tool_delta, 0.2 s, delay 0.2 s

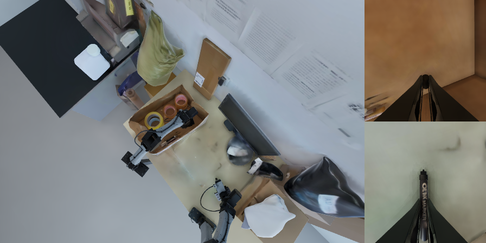R 265 1220 -211, -4 90 44, 87 -18 45, 13. L 44 1217 239, 20 98 -2, 95 -19 26, 14. Camera 1235, 0 98 21, 100 0 0

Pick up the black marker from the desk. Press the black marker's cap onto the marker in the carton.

R533502436505505512487 L500500468498501499486
